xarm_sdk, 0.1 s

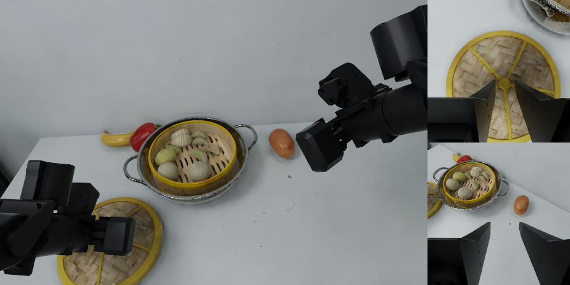R 367 -165 221, 56 38 -74, 55 -83 0, 40. L 294 258 63, 47 -6 -88, -13 -99 0, 27. Camera 35 3 549, 71 3 -70, -3 -100 -8
right.set_servo_cartesian([367.3, -165.5, 221.4, -179.9, -42.5, 33.6])
right.set_gripper_position(400)
left.set_servo_cartesian([294.5, 257.9, 62.8, 180.0, -28.0, -7.4])
left.set_gripper_position(262)

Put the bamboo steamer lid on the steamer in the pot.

right.set_servo_cartesian([367.2, -165.5, 221.4, -179.7, -42.5, 33.4])
left.set_servo_cartesian([295.3, 257.9, 58.6, 180.1, -28.0, -7.3])
left.set_gripper_position(273)
